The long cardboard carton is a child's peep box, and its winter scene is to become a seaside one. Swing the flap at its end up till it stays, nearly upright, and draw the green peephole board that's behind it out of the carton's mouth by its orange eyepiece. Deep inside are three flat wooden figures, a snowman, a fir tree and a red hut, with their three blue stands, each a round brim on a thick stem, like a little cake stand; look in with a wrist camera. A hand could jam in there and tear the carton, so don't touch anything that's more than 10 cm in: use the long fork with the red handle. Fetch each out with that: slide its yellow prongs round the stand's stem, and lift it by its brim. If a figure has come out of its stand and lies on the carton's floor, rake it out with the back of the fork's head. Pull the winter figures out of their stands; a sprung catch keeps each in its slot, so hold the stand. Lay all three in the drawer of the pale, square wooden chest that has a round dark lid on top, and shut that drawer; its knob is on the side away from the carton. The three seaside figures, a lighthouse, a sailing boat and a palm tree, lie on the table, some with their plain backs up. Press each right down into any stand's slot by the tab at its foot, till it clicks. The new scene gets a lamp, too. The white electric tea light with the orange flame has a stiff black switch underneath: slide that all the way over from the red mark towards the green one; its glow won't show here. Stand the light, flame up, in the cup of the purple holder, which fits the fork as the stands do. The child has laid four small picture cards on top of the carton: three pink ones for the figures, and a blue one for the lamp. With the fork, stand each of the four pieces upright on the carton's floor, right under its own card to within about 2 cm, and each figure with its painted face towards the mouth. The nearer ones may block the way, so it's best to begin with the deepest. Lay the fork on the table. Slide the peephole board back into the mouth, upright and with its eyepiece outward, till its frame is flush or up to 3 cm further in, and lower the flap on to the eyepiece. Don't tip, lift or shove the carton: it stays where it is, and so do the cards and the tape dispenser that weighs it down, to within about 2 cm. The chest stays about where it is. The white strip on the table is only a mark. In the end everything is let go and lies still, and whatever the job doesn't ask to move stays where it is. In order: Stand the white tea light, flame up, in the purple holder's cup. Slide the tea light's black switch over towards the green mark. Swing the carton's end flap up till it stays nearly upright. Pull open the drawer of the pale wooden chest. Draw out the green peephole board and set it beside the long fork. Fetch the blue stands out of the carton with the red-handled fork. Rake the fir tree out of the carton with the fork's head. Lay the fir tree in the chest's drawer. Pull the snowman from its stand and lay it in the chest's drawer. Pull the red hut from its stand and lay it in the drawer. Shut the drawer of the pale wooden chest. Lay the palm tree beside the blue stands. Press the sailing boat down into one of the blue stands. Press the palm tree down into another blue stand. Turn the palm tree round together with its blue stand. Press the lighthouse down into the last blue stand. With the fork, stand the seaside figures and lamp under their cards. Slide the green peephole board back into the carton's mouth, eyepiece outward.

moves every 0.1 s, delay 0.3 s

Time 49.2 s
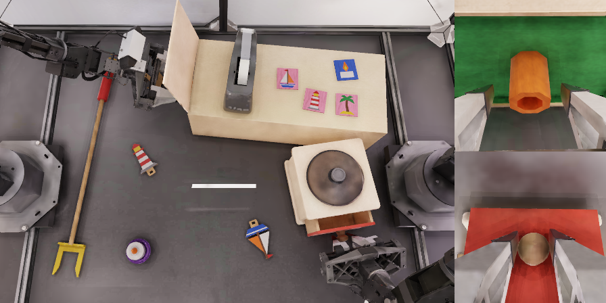C572 R559685264490584554402500482025 L479684351593537490489500401055

R505499469
R505499468
R503498477
R502499487
